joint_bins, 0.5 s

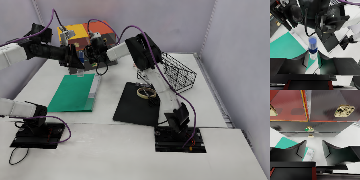R joints 49 130 97 13 23 6, 462 130 121, 86 39 -32, 43 -90 3, 63. L joints -16 53 47 -30 32 -2, 231 149 207, 52 -70 -49, -63 -70 34, 29. Camera -437 -137 637, 76 3 -65, 4 -100 0

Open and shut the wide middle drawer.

130 131 129 132 129 128 175 159 154 167 88 126 137 0
